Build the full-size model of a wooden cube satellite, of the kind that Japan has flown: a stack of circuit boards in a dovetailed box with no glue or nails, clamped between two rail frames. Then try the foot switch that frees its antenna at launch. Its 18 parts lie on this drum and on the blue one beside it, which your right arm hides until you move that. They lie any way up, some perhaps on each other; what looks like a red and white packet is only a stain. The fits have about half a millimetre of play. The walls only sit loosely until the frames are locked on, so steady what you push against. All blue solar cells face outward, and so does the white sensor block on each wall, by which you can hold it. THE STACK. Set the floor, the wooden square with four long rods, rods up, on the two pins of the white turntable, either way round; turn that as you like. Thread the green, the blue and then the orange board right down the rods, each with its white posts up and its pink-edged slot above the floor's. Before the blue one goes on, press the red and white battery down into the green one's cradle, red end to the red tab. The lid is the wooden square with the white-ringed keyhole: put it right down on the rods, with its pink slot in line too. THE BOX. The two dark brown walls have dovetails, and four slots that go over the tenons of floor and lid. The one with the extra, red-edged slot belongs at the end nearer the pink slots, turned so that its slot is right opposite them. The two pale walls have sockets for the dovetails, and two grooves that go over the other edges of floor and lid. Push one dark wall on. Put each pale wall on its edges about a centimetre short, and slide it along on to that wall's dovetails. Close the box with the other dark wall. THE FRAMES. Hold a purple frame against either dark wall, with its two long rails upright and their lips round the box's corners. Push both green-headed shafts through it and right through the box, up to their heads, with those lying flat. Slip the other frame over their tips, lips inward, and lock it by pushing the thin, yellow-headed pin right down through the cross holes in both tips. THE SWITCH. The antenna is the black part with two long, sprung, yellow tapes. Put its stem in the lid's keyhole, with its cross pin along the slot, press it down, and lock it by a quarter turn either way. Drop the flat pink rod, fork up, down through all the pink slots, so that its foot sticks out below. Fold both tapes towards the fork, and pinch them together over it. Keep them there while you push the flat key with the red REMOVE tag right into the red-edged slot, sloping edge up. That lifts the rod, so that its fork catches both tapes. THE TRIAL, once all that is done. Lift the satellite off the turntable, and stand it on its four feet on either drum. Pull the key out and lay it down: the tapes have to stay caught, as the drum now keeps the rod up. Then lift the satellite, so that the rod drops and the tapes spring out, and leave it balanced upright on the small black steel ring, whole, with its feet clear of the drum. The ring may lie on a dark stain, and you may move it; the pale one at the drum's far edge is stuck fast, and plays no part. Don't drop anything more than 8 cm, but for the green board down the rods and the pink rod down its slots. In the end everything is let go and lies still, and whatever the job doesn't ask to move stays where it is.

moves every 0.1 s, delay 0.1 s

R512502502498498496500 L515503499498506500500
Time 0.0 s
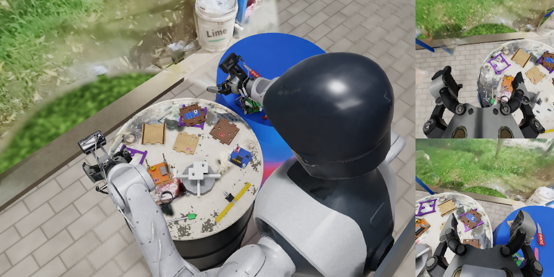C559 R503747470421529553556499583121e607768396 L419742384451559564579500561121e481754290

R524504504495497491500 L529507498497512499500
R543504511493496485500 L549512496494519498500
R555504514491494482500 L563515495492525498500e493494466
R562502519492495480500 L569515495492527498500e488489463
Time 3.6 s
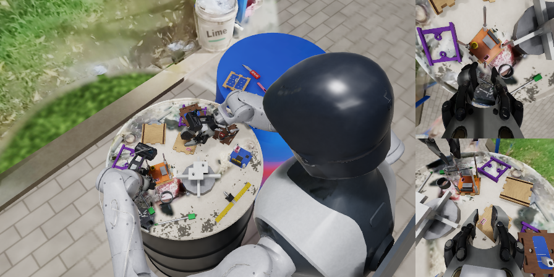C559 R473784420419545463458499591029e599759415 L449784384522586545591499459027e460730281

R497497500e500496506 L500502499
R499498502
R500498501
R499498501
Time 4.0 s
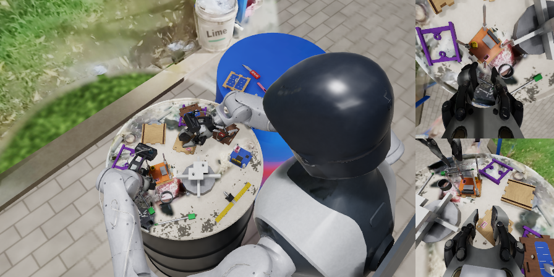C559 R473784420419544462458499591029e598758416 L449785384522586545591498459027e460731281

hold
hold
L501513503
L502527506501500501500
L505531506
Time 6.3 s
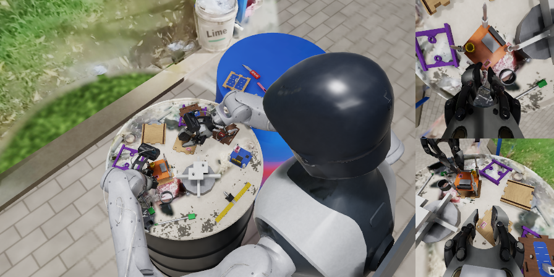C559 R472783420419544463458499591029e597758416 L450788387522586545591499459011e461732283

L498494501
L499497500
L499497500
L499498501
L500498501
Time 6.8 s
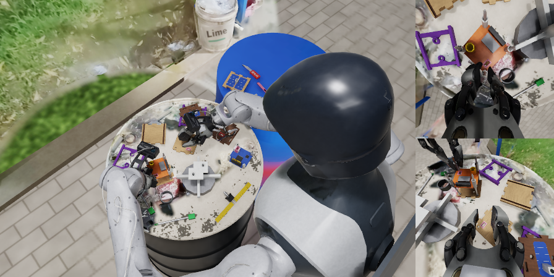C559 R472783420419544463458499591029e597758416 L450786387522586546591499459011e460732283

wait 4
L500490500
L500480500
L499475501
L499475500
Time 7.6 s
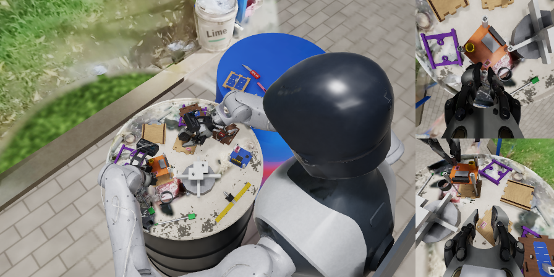C559 R472783420419544463458499591029e597758416 L450780387522586546591499459011e459730283

L499475500
L498475500
L499486500
L499496500e497493498
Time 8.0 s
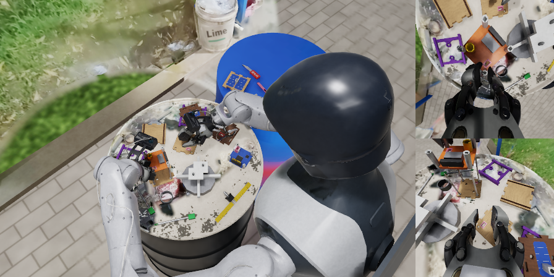C559 R472783420419544463458499591029e597758416 L450771387522586546591499459011e458726283

Le497494498
hold
hold
hold
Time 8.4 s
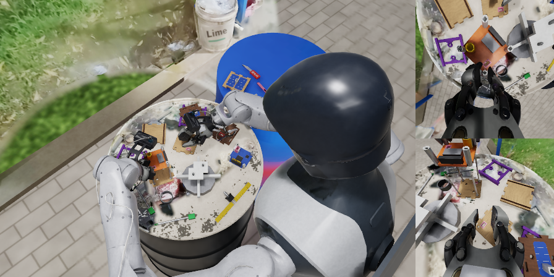C559 R472783420419544463458499591029e597758416 L450771387521586546591499459011e457725281

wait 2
R495497493501501497500 L502500496504495497490
R489494487502502494500 L504500492508490494490
R479486474504502491500 L507502483513484491490
R474483467506502487500 L510502479518480488490
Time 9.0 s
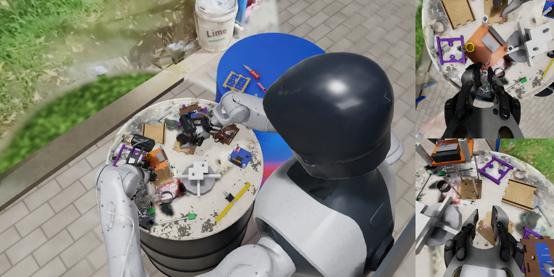C559 R469783417422554468462500592029e593757415 L452770385521577560596496473011e460725271

R476480468504500491500 L511504475518479488490
R480483475503500494500 L512505474518479487490
R490493488502501497500 L514505475518480486490
R495496494 L513507474517479486490
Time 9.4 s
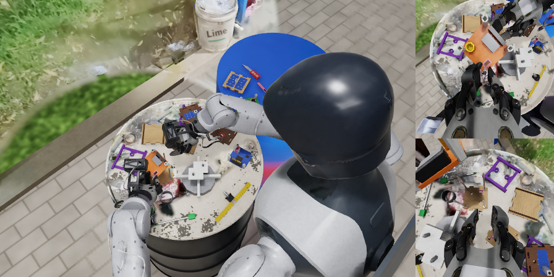C559 R461778407428564472463499593029e583755414 L455769377509551585598481501011e468722249

L514506475517479486490
L516507475517480486490
L516506475518479486490
L515506475518479486490
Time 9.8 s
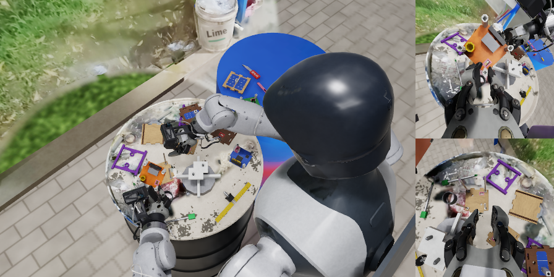C559 R461778407428564472463499593029e582755413 L458768370489527596590462521011e473717238

L514507480513484488490
L511507486509488491490e518517492
L506503494505494495490e512512495
L503502498
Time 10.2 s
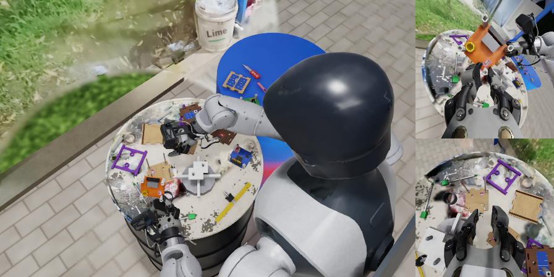C559 R461778407428564472463499593029e582755413 L462770362471513595577445531011e479720234

hold
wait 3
R495509498
R490518496
R490522494
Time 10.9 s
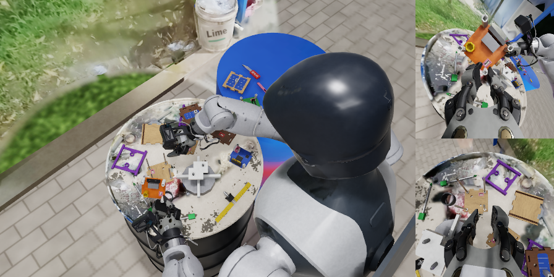C559 R460780407428563472463499593029e582755413 L462770362471512595577444531011e480721234

R490520495
R494511497500499500471
R498502499500499500471
R499498500501500500485
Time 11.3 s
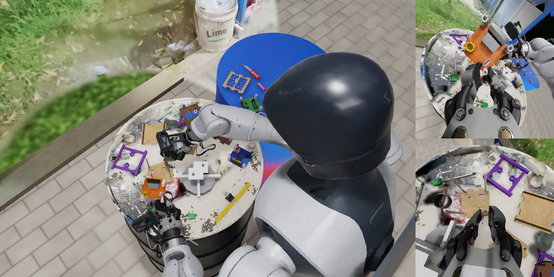C559 R457786405428564472463500593010e579756411 L462770363471512595577444531011e480721234

R500498500501500500495
R500498500500500500495
R500499501500500500495
hold
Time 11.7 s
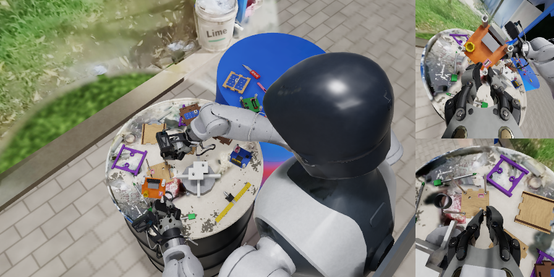C559 R457786405428564472463499593005e579755411 L462770363471512595577444531011e480721234

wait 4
R500491500
R500482500
R502464500
R506452500500502501495
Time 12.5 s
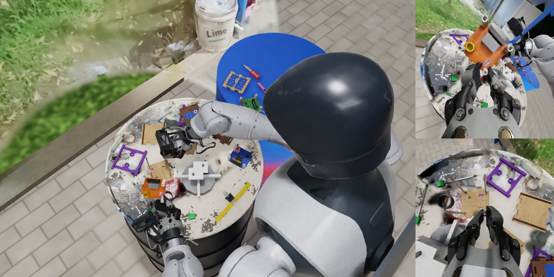C559 R457781405429564472463499593005e579755411 L462770363471512595577444531011e480721234

R515443498500505502495
R524441496500506501496
R540455492500509501495
R551467490500512502495
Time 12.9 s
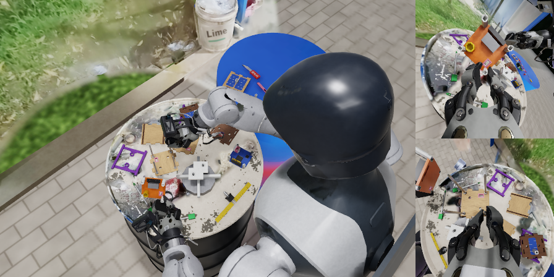C559 R467757404426564480473499596005e585755414 L462770363471512595577444531011e480721234

R561488487499513500495
R564498487499514500495e558508506
R552503488499511500495e551499511
R540502492501508499495
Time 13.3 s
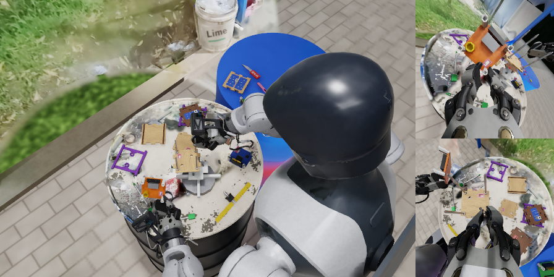C559 R490753399423563493492501600005e600759414 L462770363471512595577444531011e480721234

R521502496500504499495
R507502496e507498503
Re503497504
hold
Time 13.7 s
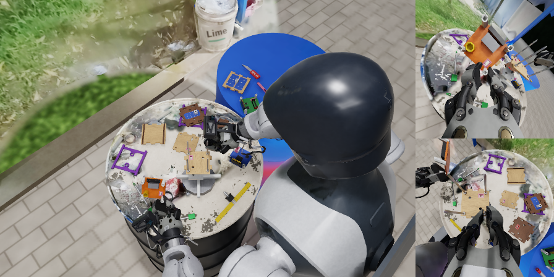C559 R496753399423564496496501600005e607758416 L462770363471512595577444531011e480721234

hold
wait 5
R500508500
R500517499
R501524499500499500496
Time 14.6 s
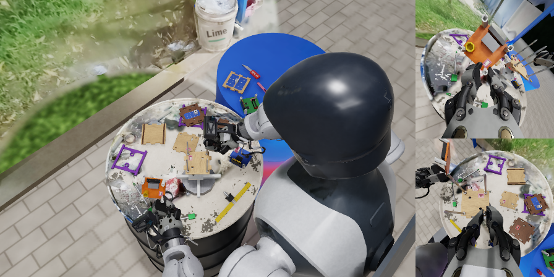C559 R495756398422563496496500600005e609758416 L462770363471512595577444531011e480721234

R501525499e517497503
R502517500e510495505
R503508501
hold
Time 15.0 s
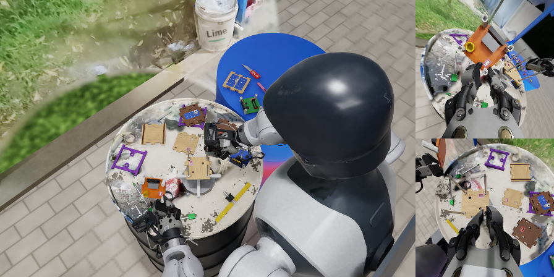C559 R496762398422563495495501600005e613758416 L462770363471512595577444531011e480721234

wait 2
R500503500
R500506500
R500507500
R501508500
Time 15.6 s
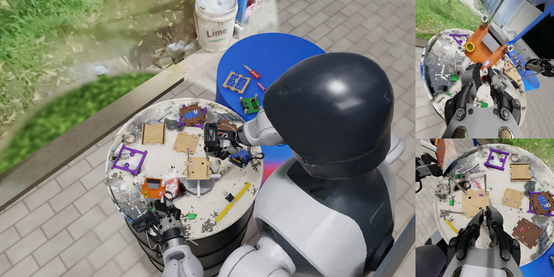C559 R495763398422563496495501600005e614758416 L462770363471512595577444531011e480721234

R501508500
R500500500
R500500500500500500495
hold
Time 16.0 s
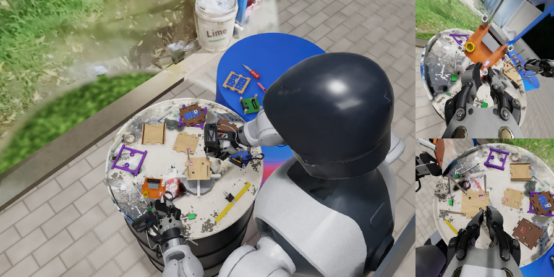C559 R495763398422562496495500600005e614758416 L462770363471512595577444531011e480721234

hold
hold
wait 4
R498502500500500502495
R498502500
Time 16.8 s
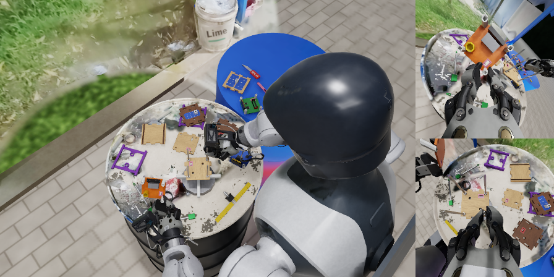C559 R495763398420560496495500600005e614758416 L462770363471512595577444531011e480721234

R501503499499500499495
R502502499
R500501499499501500495
R495501499500501503495
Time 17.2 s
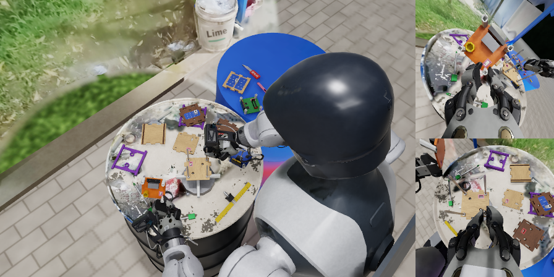C559 R495763398421561496495501600005e615758415 L462770363471512595577444531011e480721234

R493502498500501504495
R497502497
R500501497
R501500498
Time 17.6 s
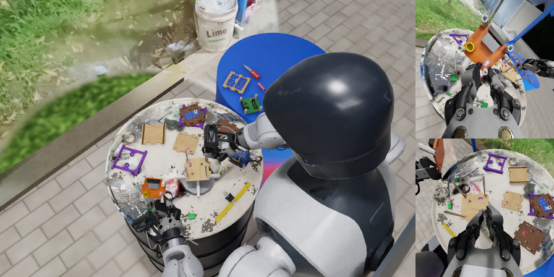C559 R493764398418558497497500600005e616759414 L462770363471512595577444531011e480721234

R501500499
R501501499
R500500500
hold
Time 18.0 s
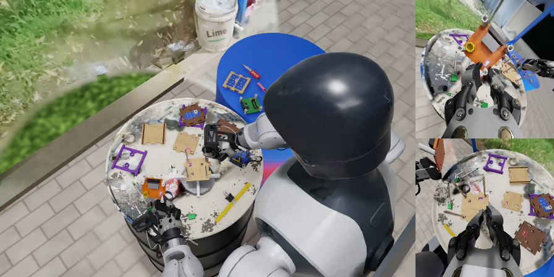C559 R493764398418558497497501600005e616759414 L462770363471512595577444531011e480721234

hold
hold
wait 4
R500500500500500500514
R500500500500500500514
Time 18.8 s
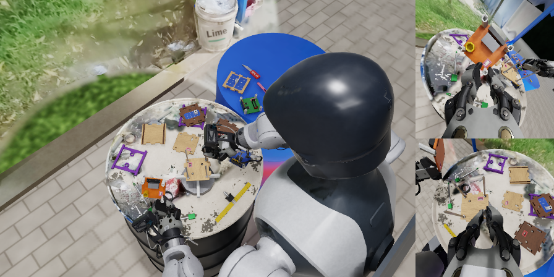C559 R493764398418558496496501600007e616759414 L462770363471512595577444531011e480721234

R500500500500500500511
hold
hold
hold
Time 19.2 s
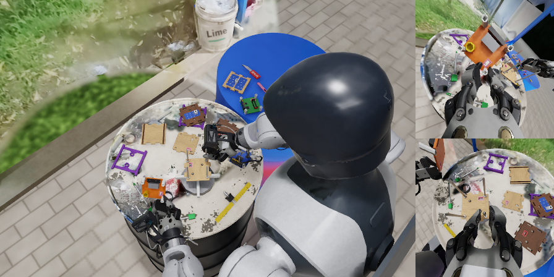C559 R494764398419558496496501600018e617758415 L462770363471512595577444531011e480721234

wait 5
R505492500
R511484500
R524483515500504499500
R535488529500507496500
R542505544499510493500
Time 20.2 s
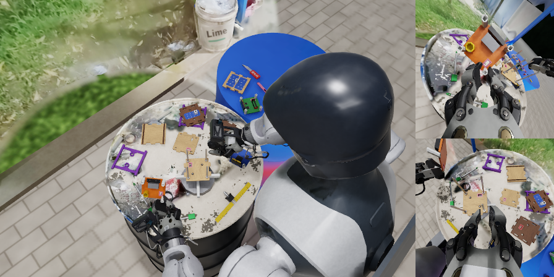C559 R502759403420560499500502600018e623755416 L462770363471512595577444531011e480721234

R544516553499512491500
R546523556498513489500
R545523556498513490500
R545523557499514490500
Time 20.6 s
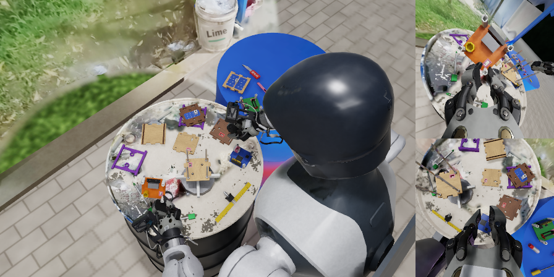C559 R519765424429570509517504598018e638747418 L462770363471512595577444531011e480721234

R546524555499513489500
R546523555498513489508
R546523555498513490508
R545523555498513490505
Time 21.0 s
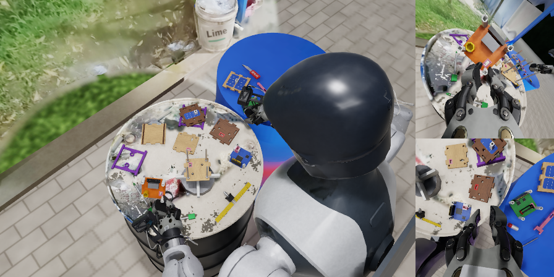C559 R537774446442579519535503594025e648739418 L462770363471512595577444531011e480721234

R545523554498513490500
R536518543498510492500
R528514532499507494500
R515507516500504497500
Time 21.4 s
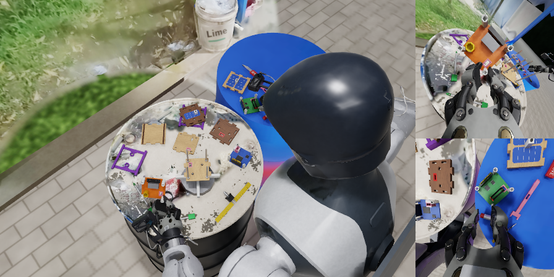C559 R551782464455586525548500588026e651735417 L462770363471512595577444531011e480721234

R506502505
hold
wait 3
R497511501
R494521503500500499500
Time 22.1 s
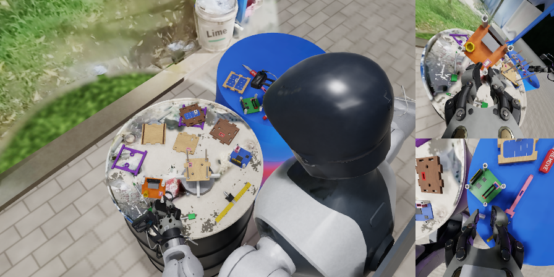C559 R552784466456586526549499587026e651735418 L462770363471512595577444531011e480721234

R493523503
R492519503
R495511501500500500474
R497504500499500500474
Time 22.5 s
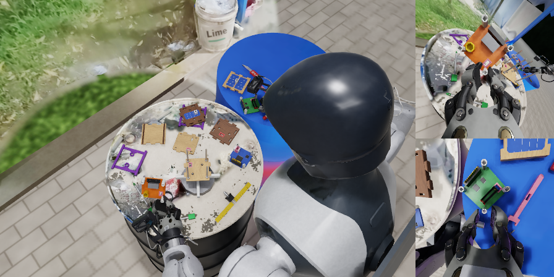C559 R550792467457587526550499587013e649738418 L462770363471512595577444531011e480721234

R498500500500500501487
R499500500500500501490
R499500499500500500490
R499500500500500500490
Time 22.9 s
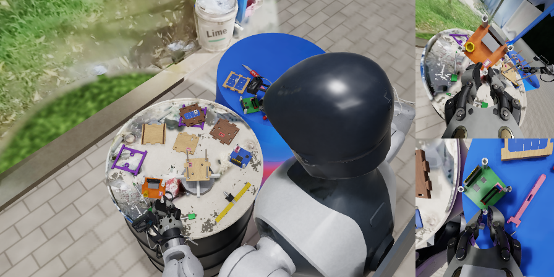C559 R550792467457587526550499587010e649738418 L462770363471512595577444531011e480721234

hold
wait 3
R500490500
R500480500
R495461497500497502490
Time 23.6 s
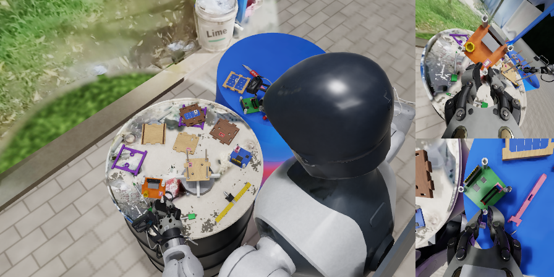C559 R550788467457587525550500587010e648737419 L462770363471512595577444531011e480721234

R491448493499494503490
R484439486498489506490
R478436478497486508490e498477517
R474440472497482508490e495475520
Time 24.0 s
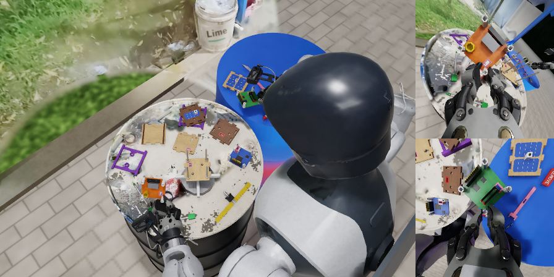C559 R544766458447584512536510593010e647733423 L462770363471512595577444531011e480721234

R472444470498479508490
R466456462498475509490
R461465456498471510490e472501518
R457477450499469508490e462505519
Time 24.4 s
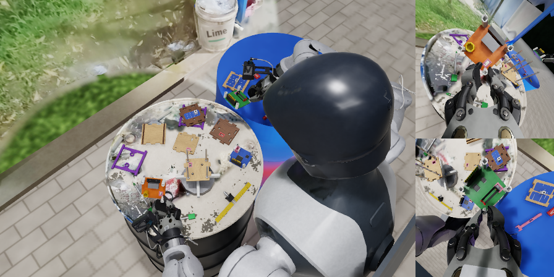C559 R531749441438577486498517599010e638730430 L462770363471512595577444531011e480721234

R457484450502468506490
R455491445504467504490
R453496444506468502490
R453497443509469499490e431490515
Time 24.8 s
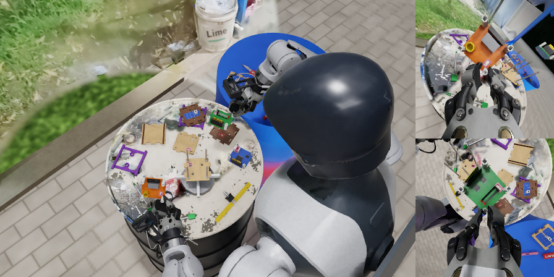C559 R516746423445576465458511590010e620733435 L462770363471512595577444531011e480721234

R453495442511471498490e433470517
R460498451512477496490
R464503456513481495490
R479510474508489497490e468476502
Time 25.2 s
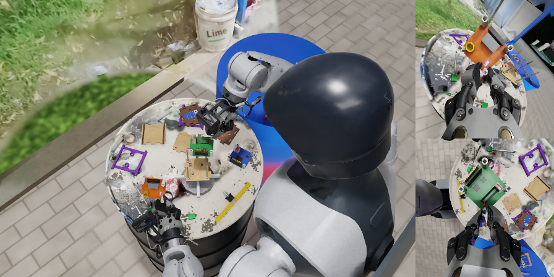C559 R500747402463584459429503570010e596726440 L462770363471512595577444531011e480721234

R493513491503496499490e495485504
R501511503
R502504503
R501500502
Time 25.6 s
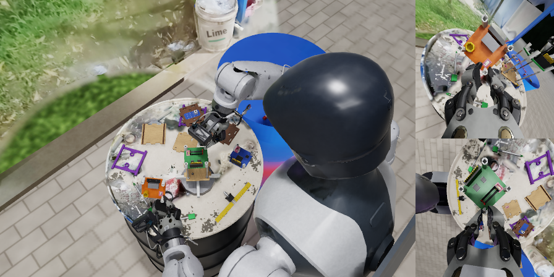C559 R496750397467586461424501565010e589721440 L462770363471512595577444531011e480721234

hold
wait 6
R501502501
R501505502502500500490
R501506502e505488505
